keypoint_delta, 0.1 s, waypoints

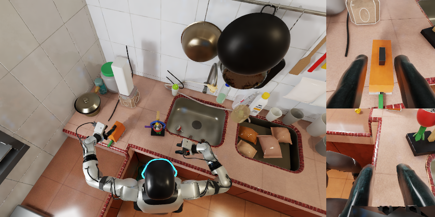R 103 1003 354, -82 53 21, 24 -1 97, 28. L -321 978 472, 38 50 78, 90 1 -45, 34. Camera 1131, 1 84 54, 100 -2 0

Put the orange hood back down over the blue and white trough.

R500501501498499493499500502 L496486492501498499509500496
